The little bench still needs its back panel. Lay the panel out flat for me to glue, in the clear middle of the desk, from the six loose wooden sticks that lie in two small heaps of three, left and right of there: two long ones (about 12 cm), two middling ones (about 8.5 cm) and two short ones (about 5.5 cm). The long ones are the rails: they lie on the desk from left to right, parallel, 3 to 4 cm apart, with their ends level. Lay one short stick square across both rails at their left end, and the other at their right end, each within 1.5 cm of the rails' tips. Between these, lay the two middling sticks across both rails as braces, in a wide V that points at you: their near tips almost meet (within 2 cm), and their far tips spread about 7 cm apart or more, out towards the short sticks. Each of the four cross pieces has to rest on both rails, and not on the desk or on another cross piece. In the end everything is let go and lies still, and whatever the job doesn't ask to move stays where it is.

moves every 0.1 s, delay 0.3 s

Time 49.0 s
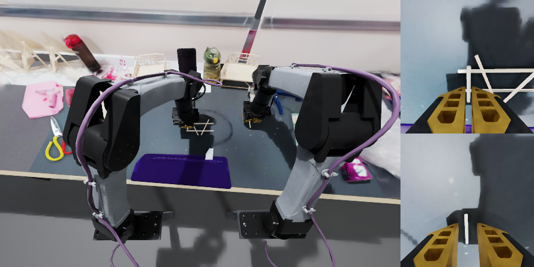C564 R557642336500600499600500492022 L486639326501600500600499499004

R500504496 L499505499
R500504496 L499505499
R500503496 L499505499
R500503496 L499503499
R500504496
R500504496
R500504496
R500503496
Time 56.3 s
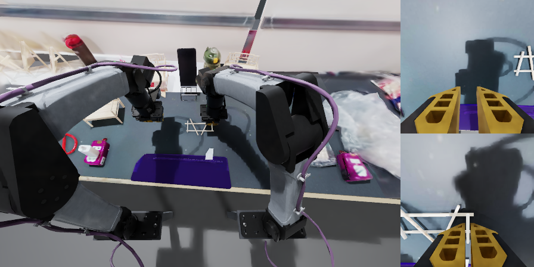C564 R513639330500600500600500501003 L456623324502599514600498500018

R499505501 L501498502
R499504501 L501498502
R499503501 L501498502
R499504501 L501498502
R499504501 L501498501
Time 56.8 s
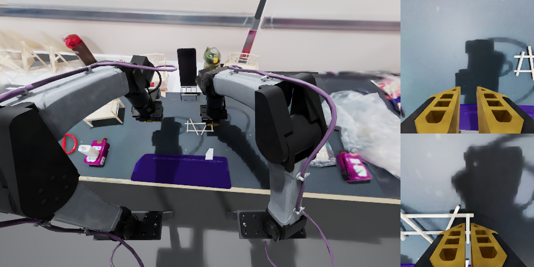C564 R513640330500600499600500501003 L456623324502599514600498499018

R499504501
R499504501
R499504501
R499503501
R500503500
R500502499
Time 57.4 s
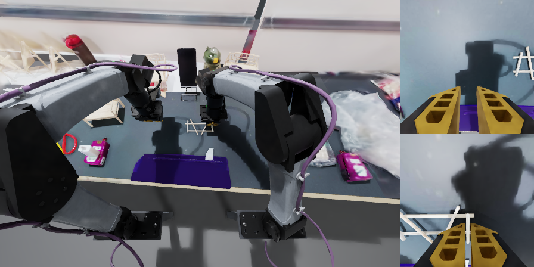C564 R513640330500600500600500501003 L456622324502599515600498499018

R500502499
R501502499
R501502499
R501502499
R501502499
R501502499
R501502499
R501502499
R501501499
R501501499
R501501499
R501501498499500499515
R501501498499500499515
R501501499499500499510
hold
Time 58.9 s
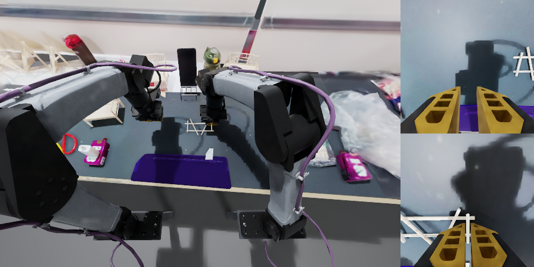C564 R512640330500600500600500501005 L456622324502599516600498499018

hold
R500498499
R498480503504500502500
R497462507509500504500
R506451506512500505500
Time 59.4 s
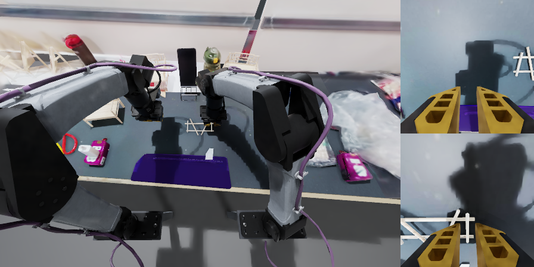C564 R512641330500600499600500501017 L456622324502599516600498499018

R516441505514500506500
R541447498513500504500
R563461493511500502500
R576475490508499499500
R575479490507497498500
R555480495508495499500
R539480498508494499500
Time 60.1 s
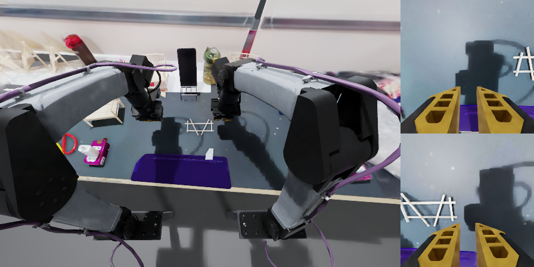C564 R525628328497600509600504498017 L456622324502599516600498499018

R520483501508494499500
R508486502507495500500
R503487502506496500500
R502487502506497500500
R502487502506497500500
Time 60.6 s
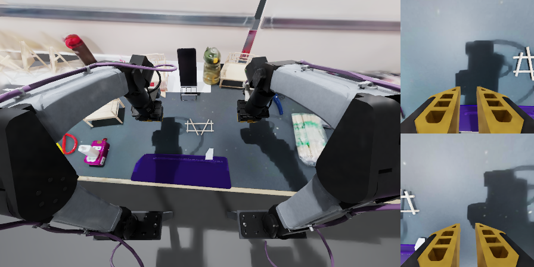C564 R544625326498599510600502498017 L456622324502599516600498499018

R501487502506498500500
R501487502506498500500
R501487502506498500500
R502487502506498500500
R502487502506498500500
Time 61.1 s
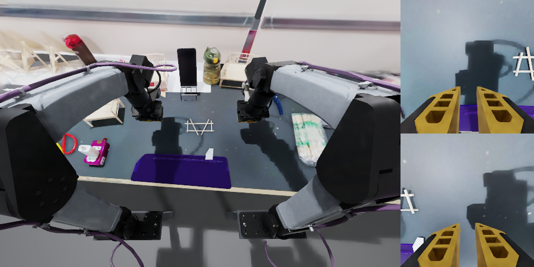C564 R544625326498599510600502499017 L456622324502599516600498499018

R502487502506498500500
R502487502506498500500
R502487502506498500500
R501488502505499500500
R501492502503499500500
R501498501
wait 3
